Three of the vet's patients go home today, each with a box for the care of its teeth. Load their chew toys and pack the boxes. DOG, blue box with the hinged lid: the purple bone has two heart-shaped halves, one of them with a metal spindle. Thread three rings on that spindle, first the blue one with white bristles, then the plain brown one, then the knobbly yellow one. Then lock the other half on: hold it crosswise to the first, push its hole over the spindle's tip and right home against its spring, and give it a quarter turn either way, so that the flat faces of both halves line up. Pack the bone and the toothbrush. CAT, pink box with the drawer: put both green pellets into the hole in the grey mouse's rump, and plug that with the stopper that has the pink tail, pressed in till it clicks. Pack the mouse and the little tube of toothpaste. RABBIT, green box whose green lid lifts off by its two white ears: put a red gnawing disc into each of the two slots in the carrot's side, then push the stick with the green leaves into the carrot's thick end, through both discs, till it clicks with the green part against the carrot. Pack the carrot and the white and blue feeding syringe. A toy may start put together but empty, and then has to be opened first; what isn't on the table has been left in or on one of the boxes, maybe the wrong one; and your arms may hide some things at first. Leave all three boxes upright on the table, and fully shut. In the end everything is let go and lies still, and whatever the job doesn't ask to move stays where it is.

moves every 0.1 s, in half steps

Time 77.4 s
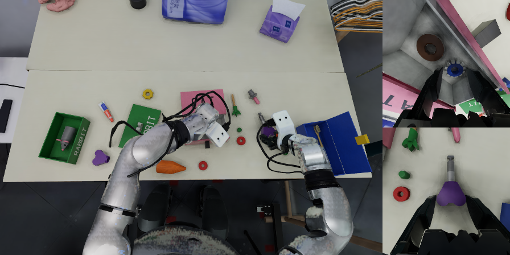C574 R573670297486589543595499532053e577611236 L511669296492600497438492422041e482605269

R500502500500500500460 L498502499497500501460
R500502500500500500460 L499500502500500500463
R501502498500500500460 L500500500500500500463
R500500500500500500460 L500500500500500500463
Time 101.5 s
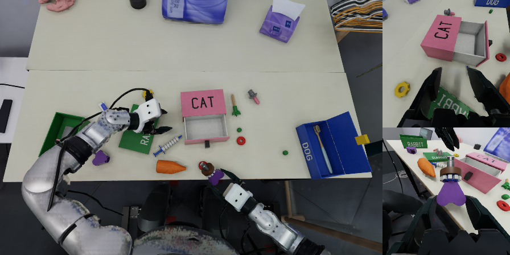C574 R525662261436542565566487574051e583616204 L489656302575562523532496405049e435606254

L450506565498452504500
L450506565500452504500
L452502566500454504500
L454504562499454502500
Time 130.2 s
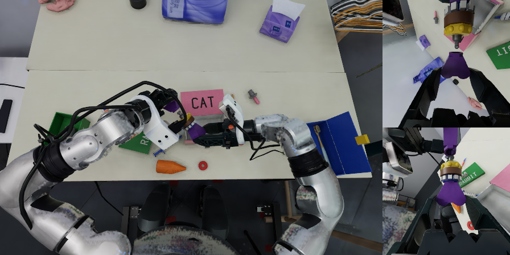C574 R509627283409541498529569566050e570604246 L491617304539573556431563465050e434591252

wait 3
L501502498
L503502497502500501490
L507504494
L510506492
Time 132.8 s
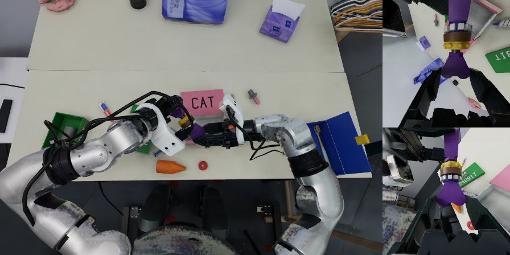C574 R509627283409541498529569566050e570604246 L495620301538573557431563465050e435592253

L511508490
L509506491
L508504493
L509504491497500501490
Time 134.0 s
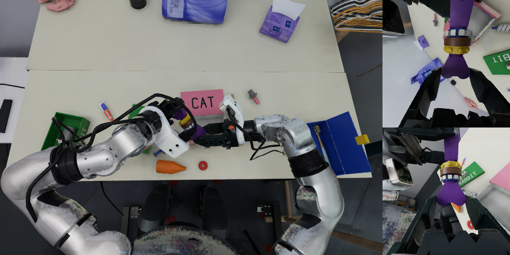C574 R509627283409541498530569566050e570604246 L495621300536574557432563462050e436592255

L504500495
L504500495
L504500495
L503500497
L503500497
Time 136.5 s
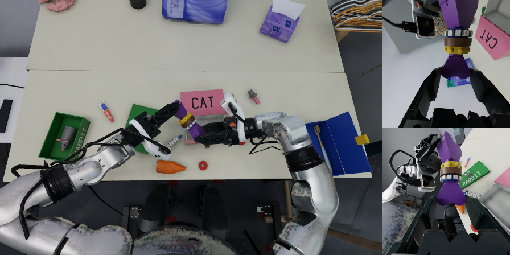C574 R509627284406534493522575562050e568605248 L497619301574515566467593515050e428598242

R499498497494496504490 L503500493530520472490
R499500497494496504490 L503502493530520472490
R497500497494496504490 L502502492532520473490
R497500497493496506490 L502502492532520473490
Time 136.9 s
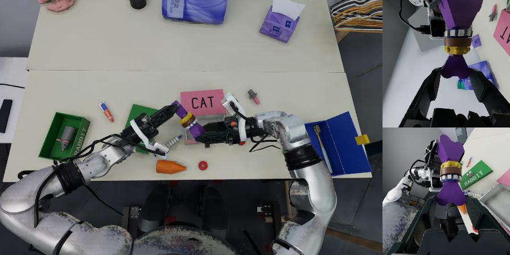C574 R509627284405531491519578560050e567605249 L497619301580488559487593536050e429604245

R497500497494496504490 L500502491532518473490
R497500497494494504490 L500502491532518473490
R497502497494494504490 L500504491529518476490
R497502497495496502490 L500506491525518479490
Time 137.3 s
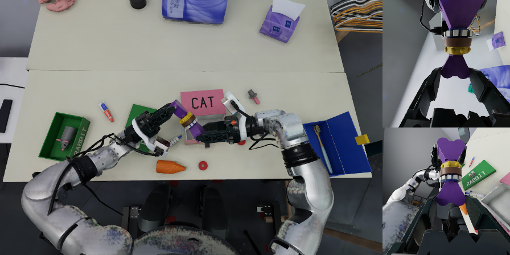C574 R509626284404527488515580558050e566605249 L497618301581464547507585553050e433612249

R497502497 L500506491516512490490
R497502497 L502506492507506499490
R497502497 L502506492
R497502497 L503506493
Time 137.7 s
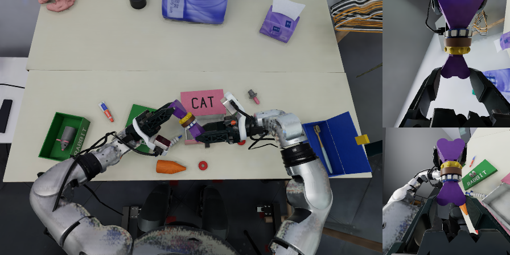C574 R509626284404527487515580558050e565605250 L497618301580459543512582556050e434614250

R497500497 L503506493
R497500497 L503506493
R497502497 L503506493
R497502497 L503506493
R497500497 L503506493
R497500497 L503506493
R497500497 L503506493
R497500497 L503506493
R497500497 L503506493
R499500497 L499504497
R500500500500500500490 L496500500499502502490
L495500502
L493498506
L489496510500498500490
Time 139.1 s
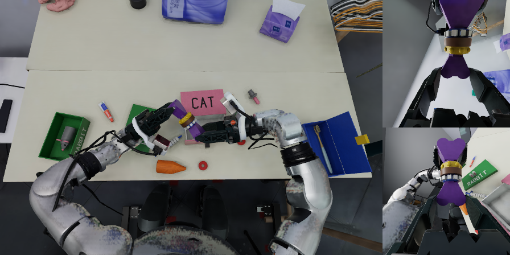C574 R509626284404527487515580558050e565605250 L497618301581459542513582556050e434614250

L489496510
L490496508
L492498507
L492496507
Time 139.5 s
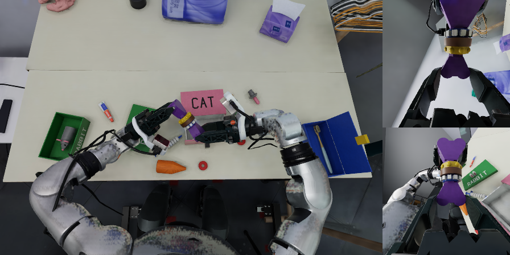C574 R509626284404527487514580558050e565605250 L497618301582459541513582555050e434614250

L492496507
L492496507
L492498507
L493498506
L494498504
L496498505
L496498505
L497498503
L497498503
L497498503
L497500503
L497500503
L497500503
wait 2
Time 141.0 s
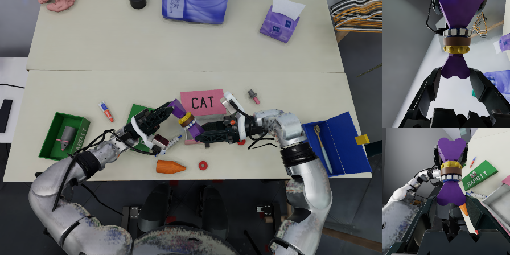C574 R509626284404526487514580558050e565605250 L497618301582459541513582555050e434613250

L497500501500498500514
L497500501500498500513
L489502499500500500511
L492512488497506501500
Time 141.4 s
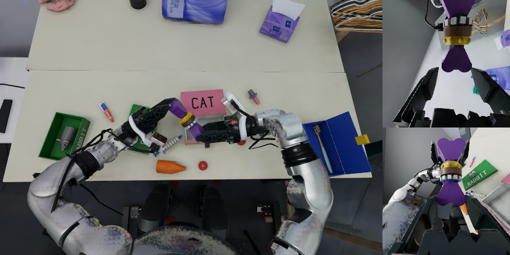C574 R509626284404526487515580558050e565605250 L495617303580459543511581557062e434613250

L475516486
L465520484
R516506499502502492490 L464524488493500492500
R537510495500506485490 L469526490486496487500
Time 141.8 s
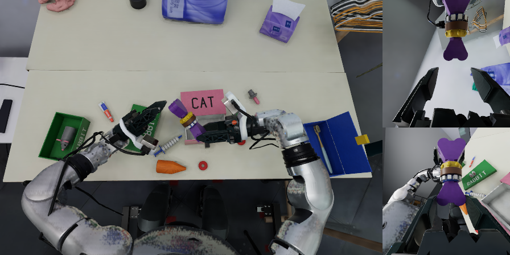C574 R511626284405528489517580558050e566605249 L488619301579458545512582556062e432612248

R560514488501510474490 L476524495481490480496
R573516485501512470490 L483520499480488477500
R564516485500508471490 L489512499484490477500
R564518485500508471490 L492512498484490477500
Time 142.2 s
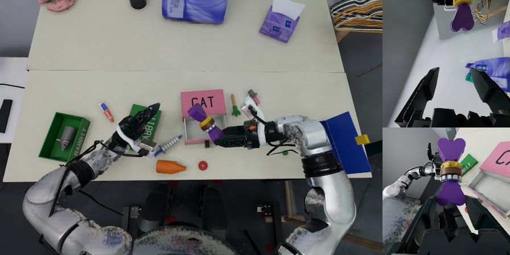C574 R523629282410544495534575557050e573601243 L483622302569454556517585549059e431615245

R570516486501510470490 L490514498482488476500
R568514487500510471490 L492514498482490476500
R568516487500510471490 L492512498482490476495
R573518485499510469490 L492514498483490475495
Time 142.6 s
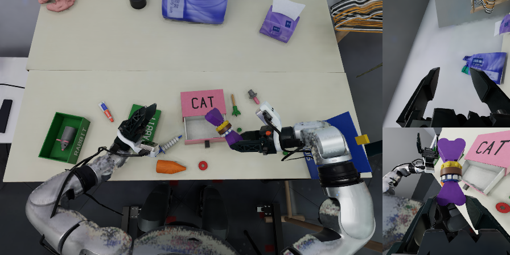C574 R535631280419558501550568554050e577597238 L480625303557452567523587543056e432617244

R572516487501512470490 L493514497484490477500
R572516487501510470490 L492514498482490476500
R577518487499512469490 L490516498482488476500
R574516488501512470490 L493514497482490476500
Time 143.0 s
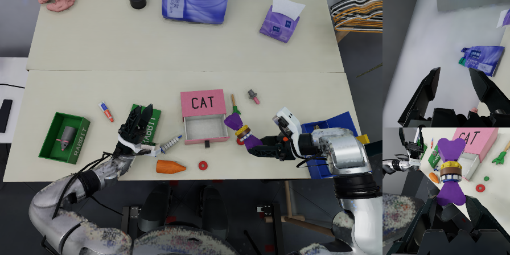C574 R548634277431572507564557551050e580594233 L476627304544453577530588537055e432620242

R574518488501512470490 L493514497485490475495
R578518488499512469490 L492514498483490475495
R574516488501512470490 L495514497484490477500
R578516488501512470490 L493514497482490476500
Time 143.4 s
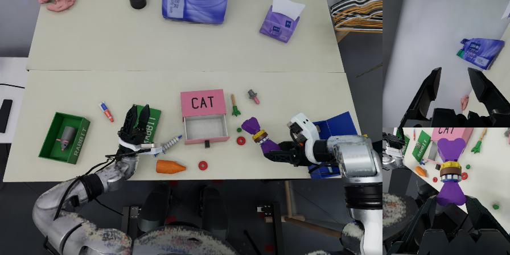C574 R560636275444582511576545546050e581592229 L473629305530456584537587532051e432622241

R583518487500514467490 L493516497483490475500
R578516489499512469490 L495514497485490475500
R582516489502514468490 L495514497485490475495
R587516487502514466490 L492514498483488475495
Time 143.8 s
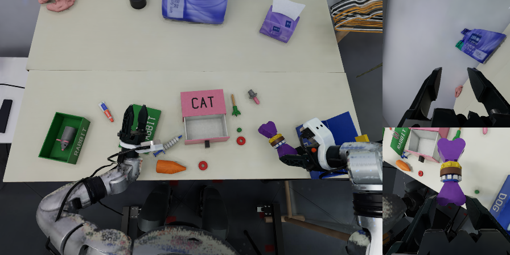C574 R571638273458589514584533542050e582591226 L470632306518460590544585529049e433624240

R583516487502514468490 L493514497485490475500
R584518486499514469490 L493512497485490475500
R589518484498516466490 L493514497483490475500
R587518483498516466490 L495514497485490475500
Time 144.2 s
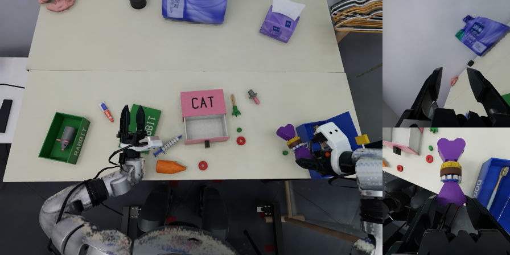C574 R586640271477596518592515536050e583590223 L466635306503469595554581525047e434626239

R587518483498514466490 L495514497485490475495e509522486
R592518483499514464490 L494514499485488475495
R590516482500516467490 L494510499486490478500
R591514480501516465490 L493510501485488475500
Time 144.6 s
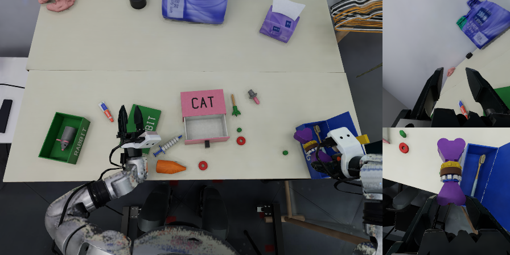C574 R598643270495598520596499529050e583591222 L463637307490479597561576523042e435629237

R593514479501516465490 L491516500482486472500
R576510482500514471490 L496514498487490476500
R567508483498512475490 L492512498485488475495
R563508483497512477490 L489516499482484472495
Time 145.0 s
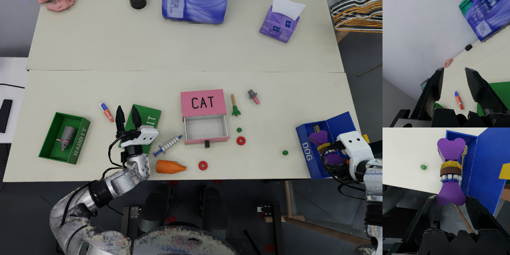C574 R609645268510597521596485523050e584591221 L460640308478492597569569522039e436631237

R557508482497510479490 L487518500480482467495
R546506486498508481490 L484520501478480466500
R532504488497506488490 L482518501480480467500
R523504489497504492490 L484518501478480466500
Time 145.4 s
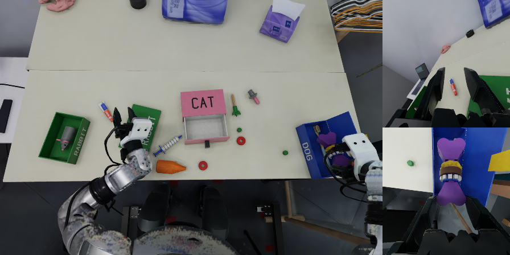C574 R614645267517596521595479521050e584592221 L455645308464512593578559523036e439633238

R517502488496504494490 L483516503480480467495
R514504489496502494490 L485516504480480467495
R515504487496504494490 L482518505479478468495
R515502487496504494490 L480520504479478468500e531518514
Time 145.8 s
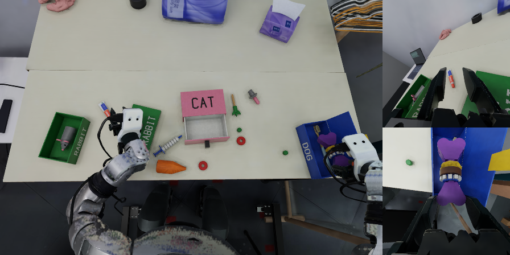C574 R615646267518596520595478521050e584592221 L451648309456531584584546527030e442635240

R513500491498504495490 L480520504477478468500e535516516
R510500493 L479520503479478468500
R506502496 L478518505478478470500
L481522502477478469500
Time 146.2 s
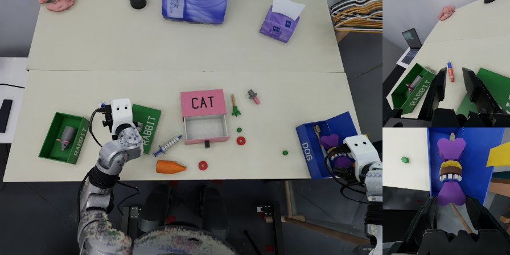C574 R616646266520596519595476520050e584592221 L447652310452551571587534534030e447636244

L483522503477478469500
L483524503477478469500
L492516503485486480500
L495516502486488483500e524498520
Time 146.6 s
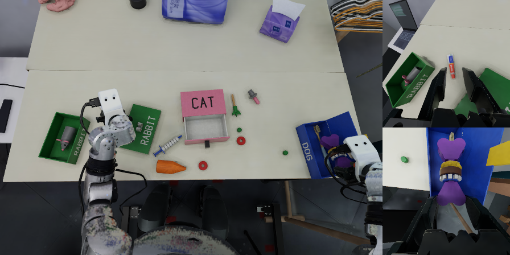C574 R616646266520596519595476520050e584592221 L443655310454567558587525542030e450635249

L495514502488490483500e524498520
L491512505488488483500
L490506502493492492500
L497506503493492492500
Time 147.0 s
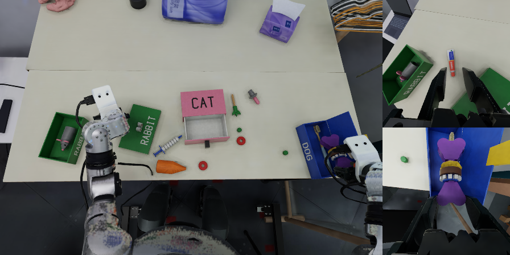C574 R616646266520596519595476520050e584592221 L441657310458576549587519546030e452633252

L497504505491492491500
L497506507490490489500
L497508505490492489500
L498504504494494493500
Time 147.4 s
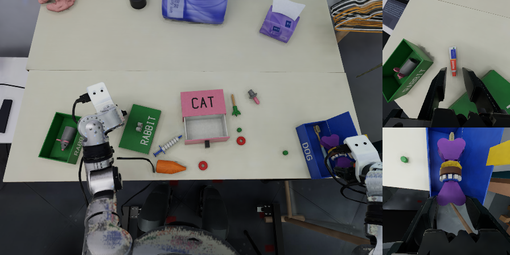C574 R616646266520596519595476520050e584592221 L440659310461582541585515550030e452631254

L502498505
L506494507
L506492507505502504500
L506492507505502504500
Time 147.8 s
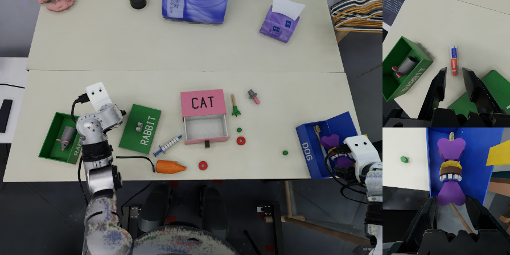C574 R616646266520596519595476520050e584592221 L439659310462583540585515551030e452631255

L506492507505502504500
L506496505
L505496504
L503498503
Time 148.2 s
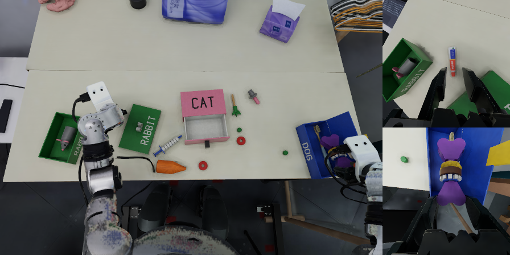C574 R616646266520596519595476520050e584592221 L440659310461582541585515551030e452631255

hold
hold
hold
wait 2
L494504499494496495500
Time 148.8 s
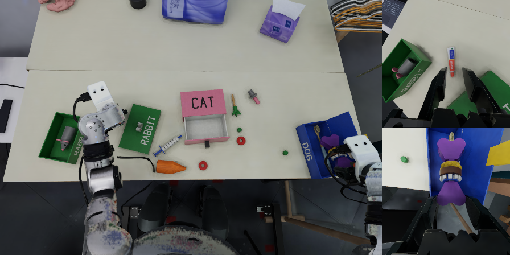C574 R616646266520596519595476520050e584592221 L441659311461582542585515550030e452631255

L489508499490492489500
L485514500486488483500
L486516498487488485500
L486516496487488485500
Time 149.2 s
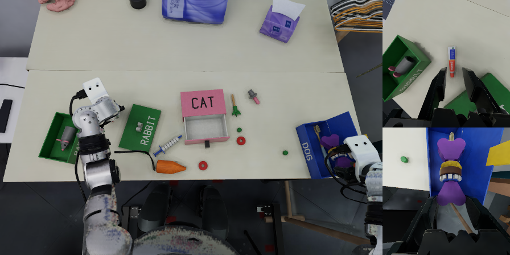C574 R616646266520596519595476520050e584592221 L439660312466588534583511554030e452626258

L485516495487488485500
L486512496490490489500
L494508495494494495500
L495506496
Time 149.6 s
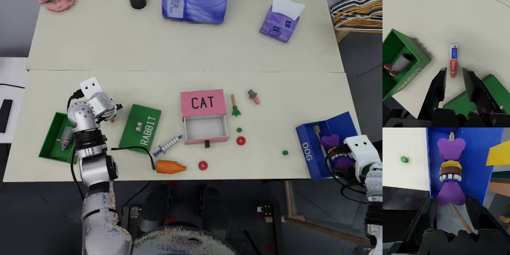C574 R616646266520596519595476520050e584592221 L438661312470591529581509557030e451623260

L495500497
L496502498
L496502498
hold
hold
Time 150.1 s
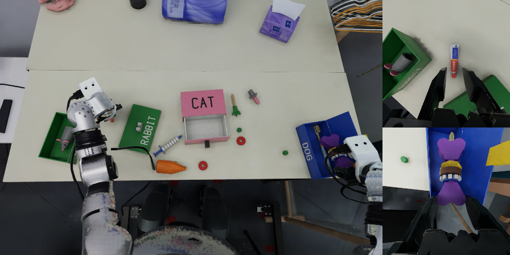C574 R616646266520596519595476520050e584592221 L438662311470591528581509558030e451623260

hold
hold
R500508500501498498490 L498506499
R500518500501496498490 L497514501
R499534502 L497528501
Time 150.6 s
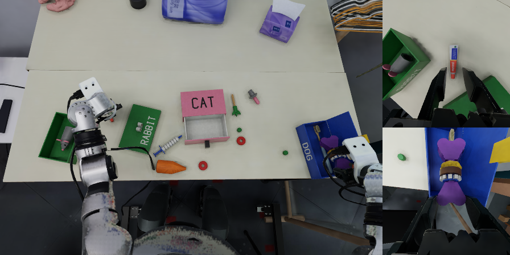C574 R617648265521596519595475520050e584593221 L438662312470591529581508558030e451623260

R497542505503496499490 L495538497
R497540505 L495536497
R497532507 L495526497
R497524507 L495520497
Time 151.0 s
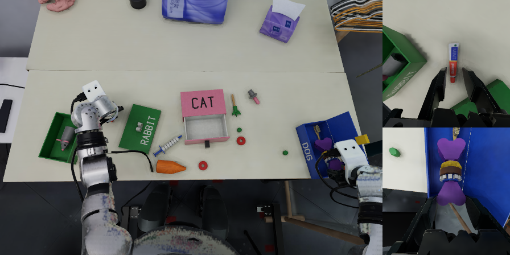C574 R617655265521596520594474521050e584595221 L438667312470591529581508558030e451624259

R497522505 L495518496
R498518504 L495516496
R498518504 L495514496
R498514504 L497512497
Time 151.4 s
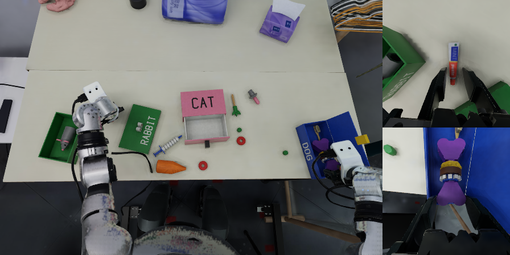C574 R617658265522596520594474521050e584597222 L437669312470591529581508558030e451624259

R498514504 L495512496
R498514504 L495512496
R499512502 L497510497
R499506502 L496508494
